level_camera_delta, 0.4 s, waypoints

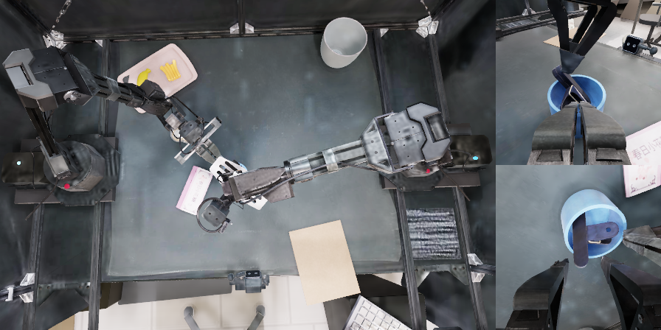R -12 802 125, 0 97 23, -77 -15 62, 33. L -67 828 159, 69 30 -66, -69 0 -73, 0. Camera 897, 0 98 19, 100 0 0

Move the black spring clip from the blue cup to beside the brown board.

R504515502501501498501 L502508501500500500501
